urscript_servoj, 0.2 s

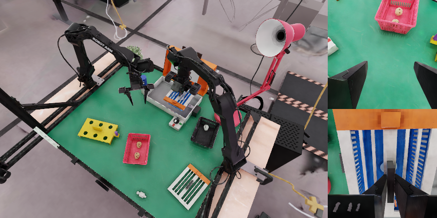R joints -25 125 120 -85 0 -114, 182 -78 145, 0 -1 -100, 1 100 -1, 8. L joints 20 98 61 -30 41 58, 14 78 122, -53 -50 -69, -69 73 0, 60. Camera -389 -344 914, 46 31 -83, 55 -83 0
servoj([-0.4276, 2.1876, 2.0877, -1.4774, 0.0071, -1.9860]) # right
rq_move(229) # right
servoj([0.3492, 1.7166, 1.0584, -0.5300, 0.7187, 1.0200]) # left
rq_move(61) # left

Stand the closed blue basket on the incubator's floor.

servoj([-0.4409, 2.2114, 2.1056, -1.4680, 0.0067, -1.9877]) # right
rq_move(255) # right
rq_move(60) # left
